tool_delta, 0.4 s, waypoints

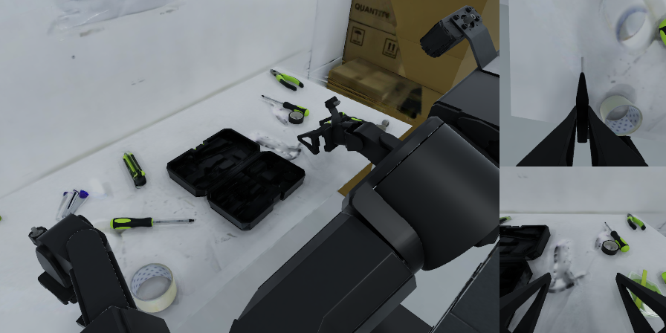R 180 642 870, -66 37 66, 71 0 71, 99. L -296 614 350, -14 98 10, 55 0 84, 15. Camera 708, 0 67 74, 100 0 0

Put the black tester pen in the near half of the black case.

R499502500 L482613486490499555485
